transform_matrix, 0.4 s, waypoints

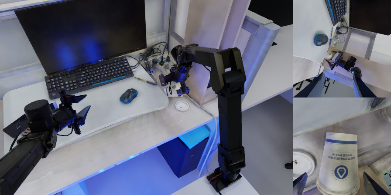R 436 -361 11, 20 -3 -98, 94 -28 20, 85. L 400 78 160, 56 -80 -23, 36 -1 93, 45. Camera -135 106 688, 62 -32 -72, -46 -89 0
right matrix: 0.280 0.938 0.203 0.436 0.959 -0.281 -0.025 -0.361 0.033 0.202 -0.979 0.011; gripper: 0.085
left matrix: 0.748 0.363 0.556 0.400 0.601 -0.015 -0.799 0.078 -0.282 0.932 -0.229 0.160; gripper: 0.045

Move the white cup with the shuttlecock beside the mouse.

right matrix: 0.282 0.933 0.225 0.449 0.959 -0.281 -0.038 -0.362 0.028 0.226 -0.974 -0.026; gripper: 0.084
left matrix: 0.748 0.363 0.556 0.400 0.601 -0.015 -0.799 0.078 -0.282 0.931 -0.230 0.160; gripper: 0.044
